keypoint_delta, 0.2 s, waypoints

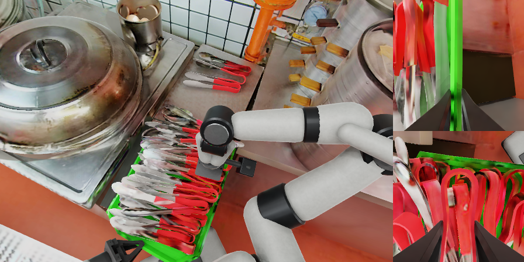R 89 646 271, 13 94 32, -24 34 -91, 33. L -110 772 57, 77 44 47, -22 87 -45, 10. Base. Camera 764, 6 87 49, 100 -7 0

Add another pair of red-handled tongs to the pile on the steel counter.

R500463503491511472506489532 L500500500502491505498509495 B500500500
